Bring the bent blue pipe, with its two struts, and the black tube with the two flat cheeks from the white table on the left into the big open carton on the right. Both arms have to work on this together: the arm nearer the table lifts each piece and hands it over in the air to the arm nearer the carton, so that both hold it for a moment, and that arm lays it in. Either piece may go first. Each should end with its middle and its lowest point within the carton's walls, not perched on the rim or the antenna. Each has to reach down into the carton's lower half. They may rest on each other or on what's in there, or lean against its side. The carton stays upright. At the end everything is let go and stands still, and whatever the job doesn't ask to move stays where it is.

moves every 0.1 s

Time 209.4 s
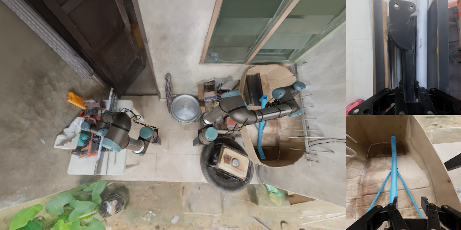C572 R719768349498598479401500511056 L321822311500600499400500502028

hold
hold
hold
hold
L500500501501501500472
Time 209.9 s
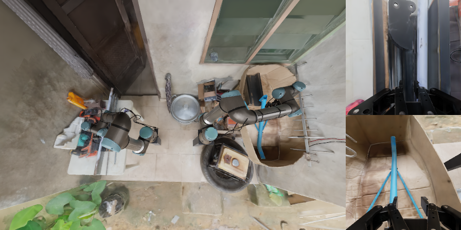C572 R719768349498598479401500511056 L321823311500600499400500502028

L500500501501501500472
L500500500501501500472
hold
L499499499500500500476
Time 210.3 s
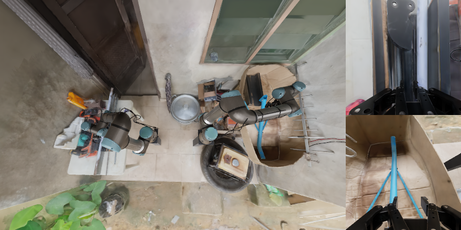C572 R719768349498598479401500511056 L321823311500600500400500503024

L497498499501501500476
L497498499500501501476
L497498500
L498498500
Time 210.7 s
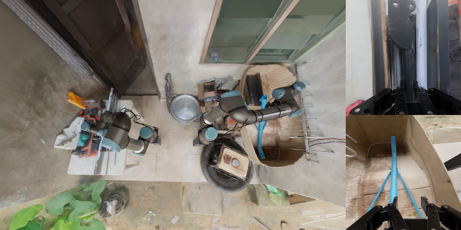C572 R719768349498598479401500511056 L321823311500600500400500504024

L498498500
L498498500
L499498500
hold
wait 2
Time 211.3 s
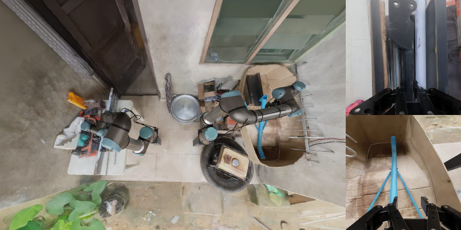C572 R719768349498598479401500511056 L321822311500600500400500504024

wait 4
L501496500
L501492500
L501485500
L501479501
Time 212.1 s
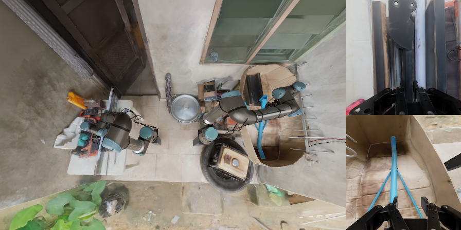C572 R719768349498598479401500511056 L321820311499600500400499504024

L500473501
L500469501
L500462500
L500457500
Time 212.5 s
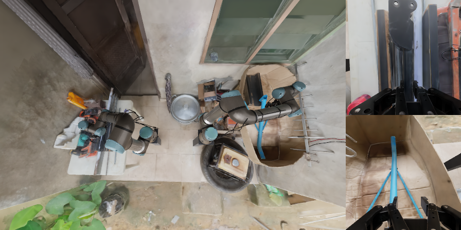C572 R719768349498598479401500511056 L321814311499600500400499504024

L500460500
L500466500
L500476500
L500485500
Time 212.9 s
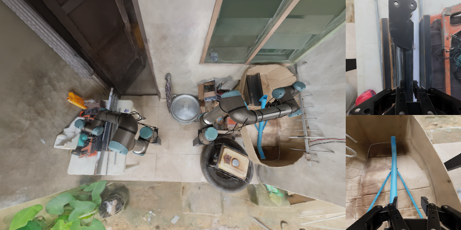C572 R719768349498598479401500511056 L321805311499600500400499504024

L500492500
L500496500
hold
hold
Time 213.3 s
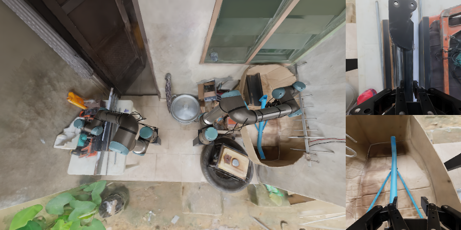C572 R719768349498598479401500511056 L321803311499600500400499504024

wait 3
R498497501 L500496500
R496495503 L500491500
R489487506500501500500 L501477501
R483480509 L502465503
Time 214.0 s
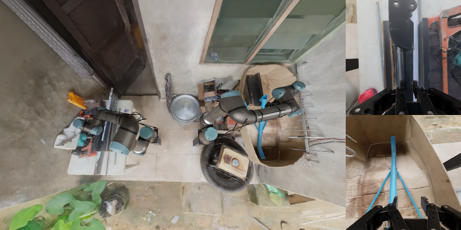C572 R718767350497598479401500511056 L321801311500600500400500504024

R473470515500503500500 L508448512501502499490
R464463519500504500500 L513435521502503499490
R451457524500507500500 L525432539503507499490
R441452527499508501500 L536434554504510499490
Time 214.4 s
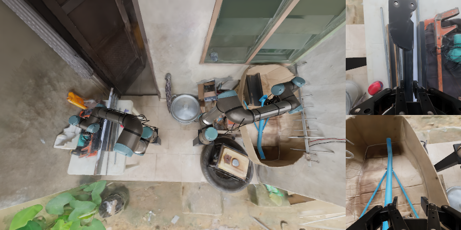C572 R711760353497598479401500514056 L323789314500600501400500506024

R431453529499510501500 L546447569505512498490
R424454531499512501500 L553459580506514498490
R418459531498513501500 L558469586506515498490
R414464530498514501500 L561476589506516498490
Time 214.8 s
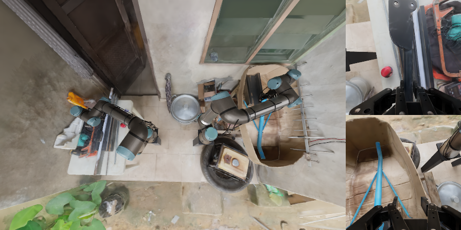C572 R692748361494598479403499524056 L335776334502600506402501518024

R411469529498515501500 L565480589506517498490
R410472529498516501500 L568483588506517497490
R409475528498516501500 L572484585506517497490
R408476528497517501500 L575484583506517497490
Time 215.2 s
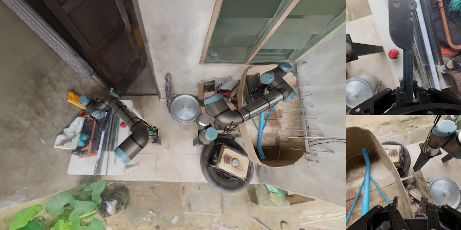C572 R674742368491597478406499535056 L349771353504599510405501530024

R408477528497517501500 L580485579506517497490
R407477528497517501500 L583485575506517497490
R407477527497517501500 L587485570506517497490
R407478527498516502500 L591486566506517497490
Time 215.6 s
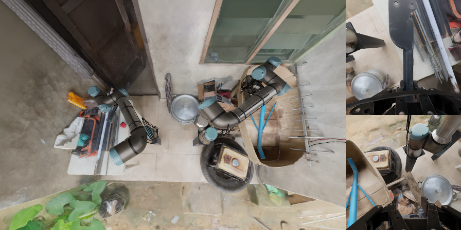C572 R649736376486596477413499549056 L370767374509598515411501545024

R406479525498516502500 L594486560506517496490
R406480524498516502500 L597487556506517496490
R405482523497516502500 L601487550505517496490
R405483521497517502500 L603488545505517496490
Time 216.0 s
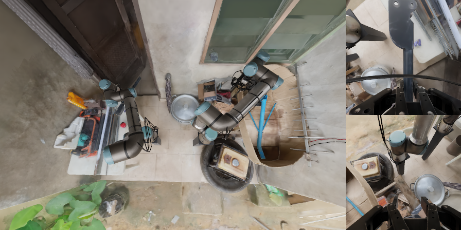C572 R627731382482596478420498560056 L393763388514597518418501557024

R404485519497517502500 L606488539505517496490
R404486517497516502500 L608489534505516496490
R403488515498516502500 L610490528504516496490
R402490513498516502500 L611490523504515496490
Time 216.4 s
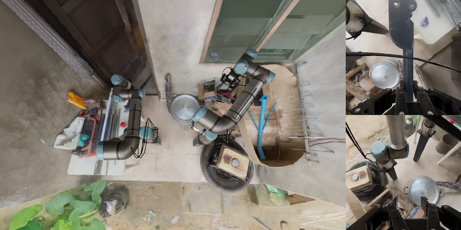C572 R604728387477595479429499571056 L419760397520596520427501568024

R402492511498516502500 L612491519504515496490
R401494509497516502500 L612491515504514496490
R401497506497516503500 L612492513504514496490
R401498504497515503500 L612492512503514496490
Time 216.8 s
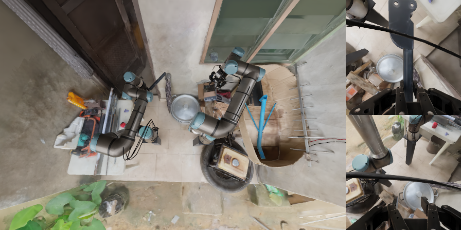C572 R580726390473594480439499579056 L446758402526595520436501577024

R401501503498515503500 L612492511503514496490
R401502502498515503500 L613492512503514496490
R402505506498514503500 L613491512503514496490
R403508510498514503500 L613491512504514496490
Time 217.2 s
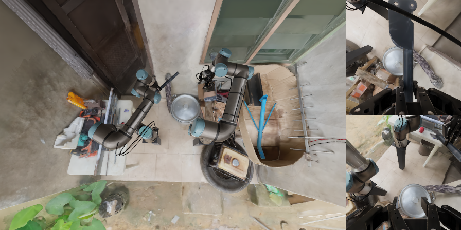C572 R559727391469593482448499586056 L469756404530593519444501583024

R407511522498512502500 L610491511503514496490
R411515532498510502500 L606492511503514496490
R423517541498508502500 L594493510503512496490
R432518547499506501500 L582494509503510497490
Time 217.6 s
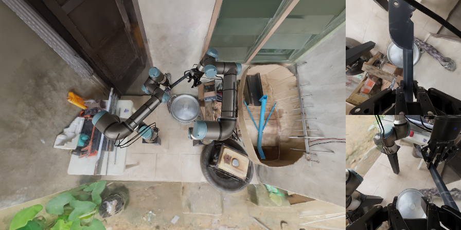C572 R536730398465592484458500591056 L497754407536591518455501589024

R447516546500504501500 L563496507502508498490
R458514544 L547497505502506498490
R470511536 L530498503501504499490
R479508528 L518499502
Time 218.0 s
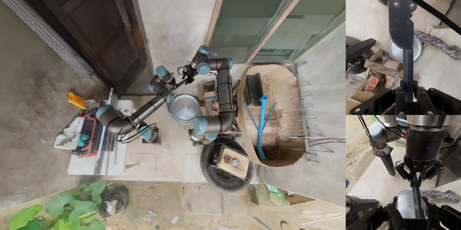C572 R525733408464592485460499592056 L510753408539591517460500592024

R487505519 L510500501
R492503511 L505500501
R496502506 L503500501
R498501503
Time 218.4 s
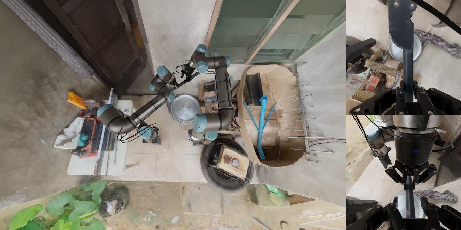C572 R522734411464592485460499592056 L512753409539591517461500592024

R499500502
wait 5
R500504500
R499509500
R497521500499501500500
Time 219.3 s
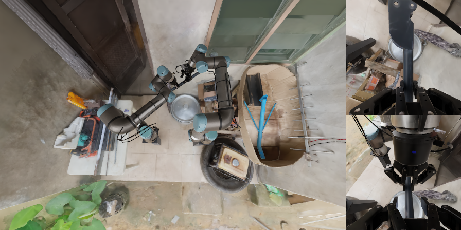C572 R522735412464592485460499592056 L512753409539591517461500592024

R496532500
R494541500
R493546499500502501500
R493541498
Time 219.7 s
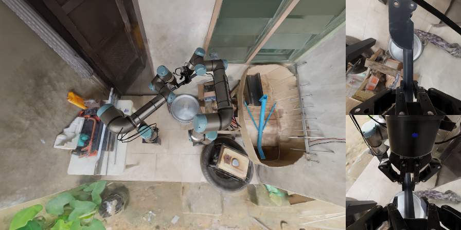C572 R521744412464592485461500592056 L512753409539590517461500592024

R494534498
R496523498
R498514498
R499507498
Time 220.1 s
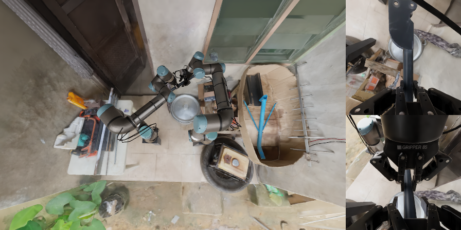C572 R519750412463592486462499593056 L512753409539591517461500592024

R500503498
hold
hold
hold
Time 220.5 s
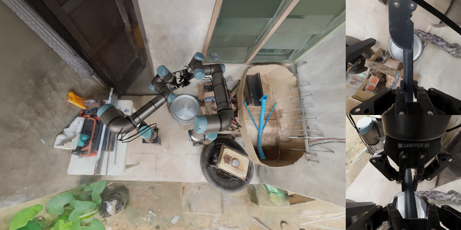C572 R519751412463592486462499593056 L512753409539591517461500592024

R500499500500500500460
R500499500500500500460
R500500501500500500460
R500499501
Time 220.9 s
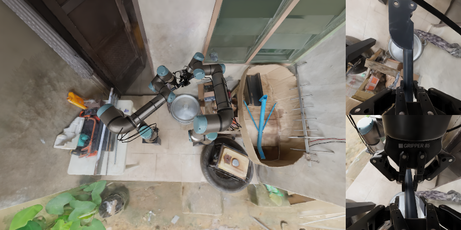C572 R519751412463592486462499593041 L512753409539591517461500592024

R500499501500500500460
R500499501500500500466
R500500500499500500475
R500500500500500500476
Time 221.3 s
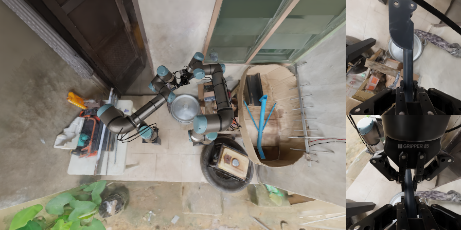C572 R519751412463592485462499593025 L512753409539590517461500592024

R500500500500500500476
hold
L500501500500500500526
L500501500500500500526
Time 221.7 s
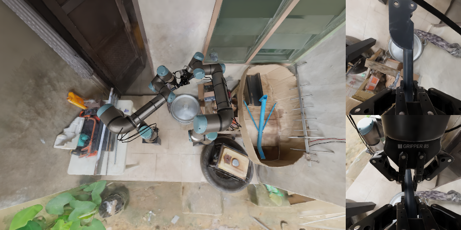C572 R519751412463592485462499593025 L512753409539590517461500592024

L500501500500500500526
L500501500500500500526
L498497499500500500519
L496494498500500500505
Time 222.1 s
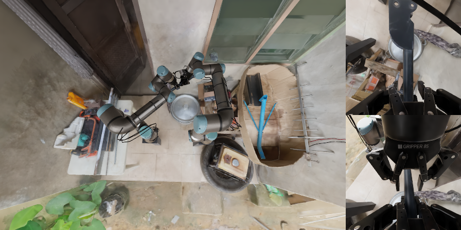C572 R519751412463592486462499593025 L512753409539590517461500592050

R505500499500499500490 L491485495
R510499499500498500490 L485476493
R524497498500496500490 L476465490
R537495496499494499490 L467457486
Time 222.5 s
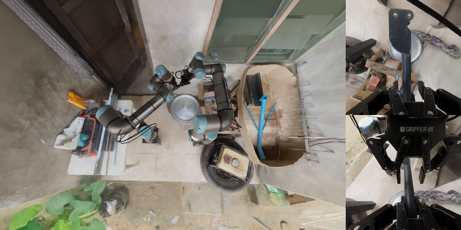C572 R522751412463592485461499592025 L508748407539591517461500592050

R557492494500491499490 L457457482
R573490492500489499490 L449459478
R589488490500487500490 L449466478
R599486489500485500490 L452472479
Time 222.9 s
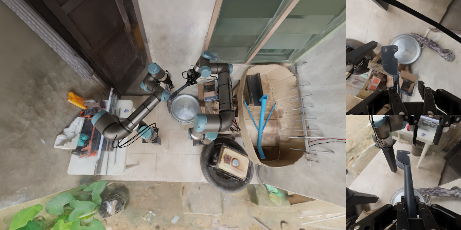C572 R538749410465592482453500588025 L497739403539591517461500592050

R606485488500484500490 L462479483
R610484487500483500490 L471485487
R612484486500483500490 L481490491
R613484486500483500490 L489493494
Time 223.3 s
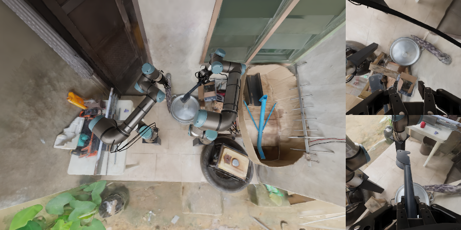C572 R564745407468592478441499581025 L490735399539591517461500592050

R613484486500483500490 L494496497
R613485486499483500490 L497497498
R613486485499483500490 L499498499
R613487484499483500490 L499498499
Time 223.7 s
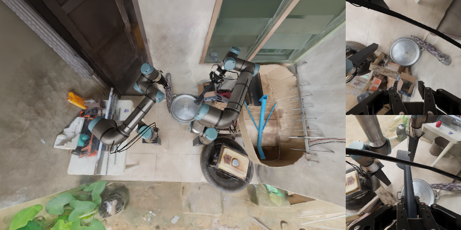C572 R591742404472592473430499572025 L489735399539591517461500592050

R614489481499483501490
R614491479499483501490
R613494476500483501490
R613496474500483500490
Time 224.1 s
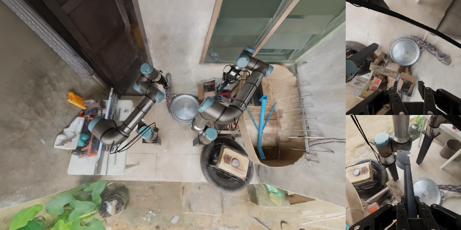C572 R618739400476592469421499561025 L488734399539590517461500592050

R612499470500484500490
R611501468500484500490
R610504464499484500490
R609506462499485500490
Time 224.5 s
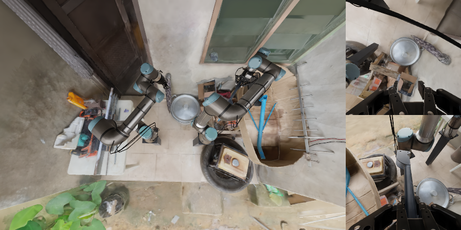C572 R645740392480592467413499550025 L488734399539590517461500592050

R608509459499485500490
R607511456500485500490
R605515453500486500490
R604517450500486500490
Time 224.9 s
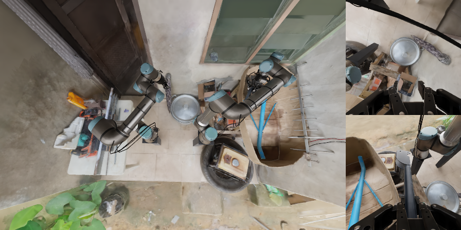C572 R667742384484592464408499540025 L488734399539590517461500592050

R602520447500487500490
R600522445500487500490
R598525443499488500490
R596526441499488500490
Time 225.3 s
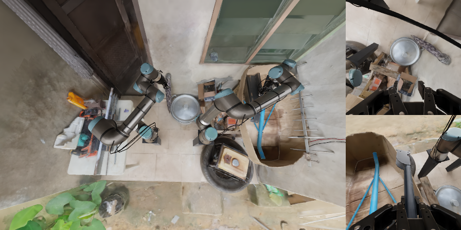C572 R694747370488592463404499529025 L488734399539590517461500592050

R595528439499488500490
R594529438500488500490
R593531437500488500490
R593532437500489500490
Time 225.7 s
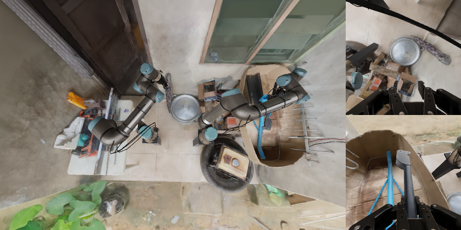C572 R716754355492592462402499519025 L488734399539590517461500592050

R590538437500489500490
R588543438499490500490
R582553439499491500490
R577561441499491500490
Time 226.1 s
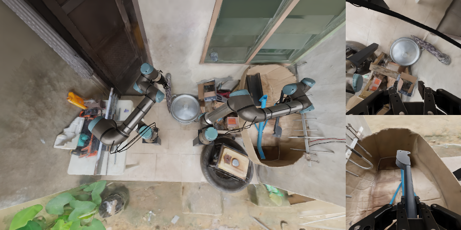C572 R735763342495592461401499511025 L488734399539590517461500592050

R568572444499493500490
R560581446499494501490
R549590450499495501490
R541597454499496501490
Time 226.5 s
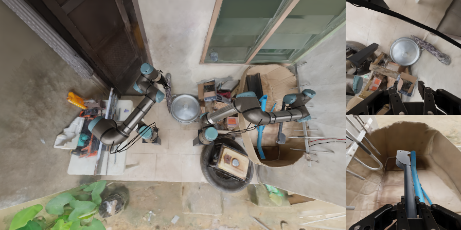C572 R753782328498592461400499505025 L488734399539590517461500592050

R532602458
R525605462
R519600467
R514594471
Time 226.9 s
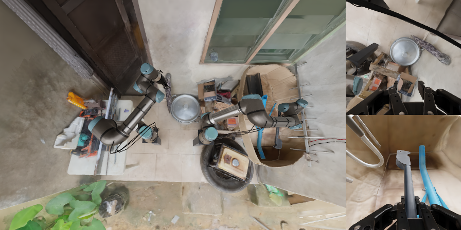C572 R760807319498592460400499503025 L488734399539590517461500592050

R510580477
R507567482499500500490
R504555487
R503546490
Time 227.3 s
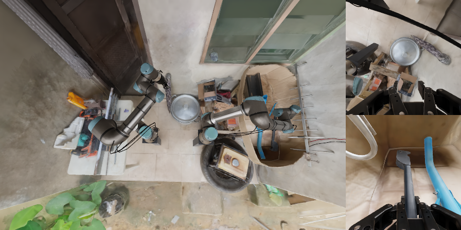C572 R761822315498592460400499503025 L488734399539590517461500592050

R502538492
R501531494
R501522495
R500514497
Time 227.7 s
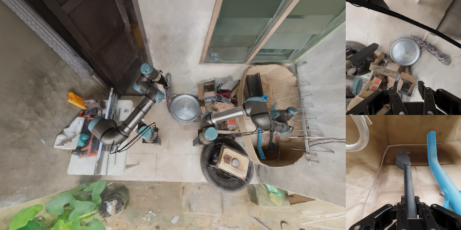C572 R762831313498591460400499503025 L488734399539590517461500592050

R500509498
R500505499
R500503499
R500502499
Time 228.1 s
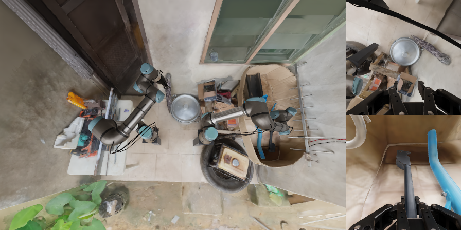C572 R762832313498591460400499503025 L488734399539590517461500592050

hold
hold
hold
hold
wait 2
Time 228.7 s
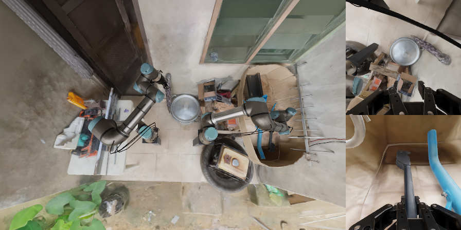C572 R762833312498591459400499503025 L488734399539591517461500592050

R500499500500500500516
R500500500500500500516
R500500500500500500516
R500500500500500500516
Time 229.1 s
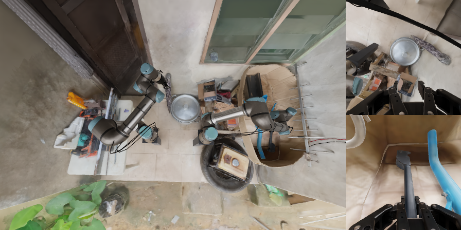C572 R762833312498591459400499503031 L488734399539591517461500592050

R500496502500500500516
R500492504
R500481509
R500469514
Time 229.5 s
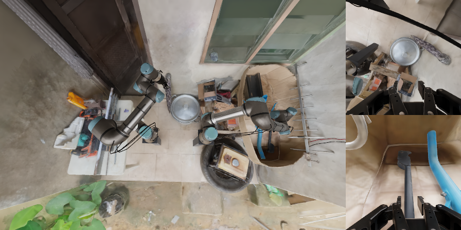C572 R762831313498591459400499503041 L488734399539591517461500592050

R500453522
R500439527
R498424533
R495414536
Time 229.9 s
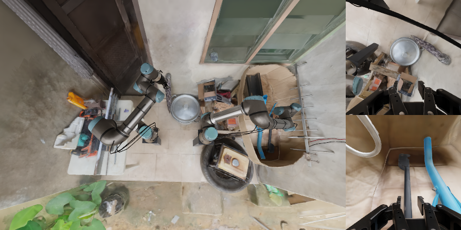C572 R762818319498591459400499503041 L488734399539591517461500592050

R490407537
R486402537
R484404535
R483407533
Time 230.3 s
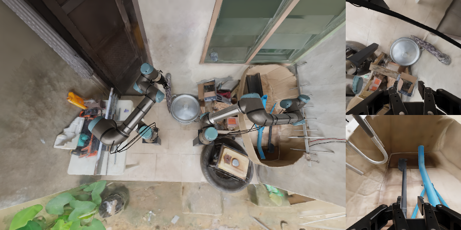C572 R760795327498591459400499503041 L488734399539591517461500592050

R484419529
R485429525
R488446519
R491460514
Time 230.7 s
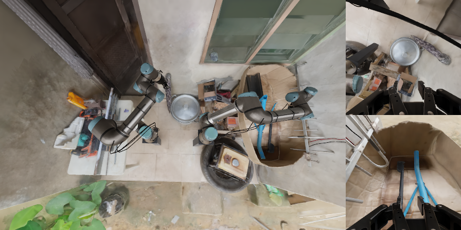C572 R757779333498591459400499503041 L488734399539591517461500592050

R494474509
R496485506
R498492504
R499496503
